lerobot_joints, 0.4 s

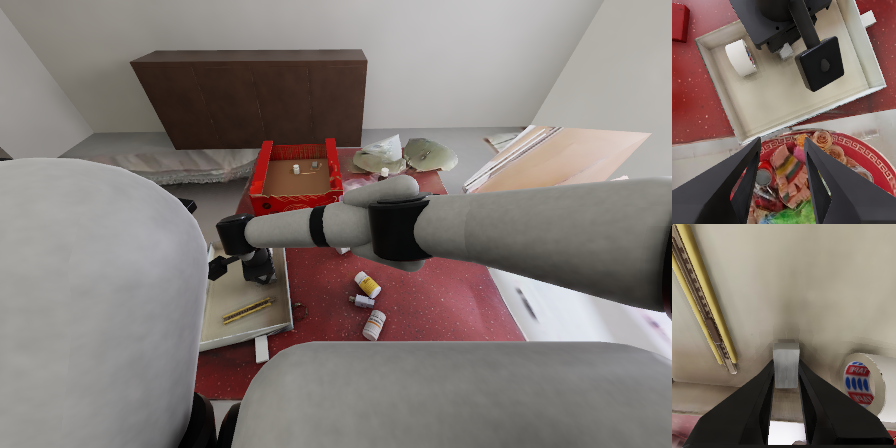R joints -49 -34 -89 -47 -6 55 -59, 398 248 27, 0 0 -100, 94 35 0, 24. L joints -41 80 -48 -79 14 -31 -75, 422 408 137, -7 -42 -91, -99 17 0, 45. Torso joints 560. Base. Camera 65 59 575, 69 0 -72, 0 -100 0
{"right_j1.pos": -48.5, "right_j2.pos": -34.3, "right_j3.pos": -88.8, "right_j4.pos": -47.1, "right_j5.pos": -5.7, "right_j6.pos": 54.8, "right_j7.pos": -58.8, "right_grip.pos": 26, "left_j1.pos": -41.4, "left_j2.pos": 79.8, "left_j3.pos": -47.9, "left_j4.pos": -78.9, "left_j5.pos": 14.3, "left_j6.pos": -31.1, "left_j7.pos": -75.4, "left_grip.pos": 50, "t1.pos": 560.0, "forward.pos": 0.0, "left.pos": 0.0, "turn_left.pos": 0.0}

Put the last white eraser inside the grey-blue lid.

{"right_j1.pos": -47.3, "right_j2.pos": -34.3, "right_j3.pos": -88.3, "right_j4.pos": -47.4, "right_j5.pos": -8.8, "right_j6.pos": 54.8, "right_j7.pos": -59.4, "right_grip.pos": 45, "left_j1.pos": -41.4, "left_j2.pos": 79.8, "left_j3.pos": -47.9, "left_j4.pos": -78.9, "left_j5.pos": 14.3, "left_j6.pos": -31.1, "left_j7.pos": -75.4, "left_grip.pos": 51, "t1.pos": 560.0, "forward.pos": 0.0, "left.pos": 0.0, "turn_left.pos": 0.0}
